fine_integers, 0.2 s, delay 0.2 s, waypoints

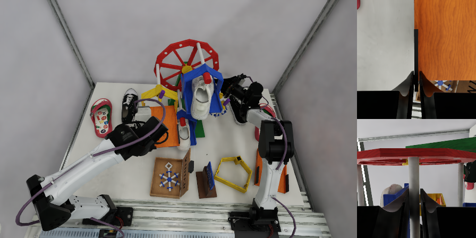R 554 -136 264, 60 79 13, -4 19 -98, 14. L 237 157 232, 67 11 -74, 14 -99 -1, 5. Camera -127 33 931, 57 0 -82, 3 -100 3
55384,-13577,26364,-13429,5626,-4169,1402,23716,15695,23151,-28630,-2016,-11155,496

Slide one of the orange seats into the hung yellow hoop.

55304,-13119,25192,-13583,5697,-4140,0,25468,15498,23488,-28909,-2107,-10804,0
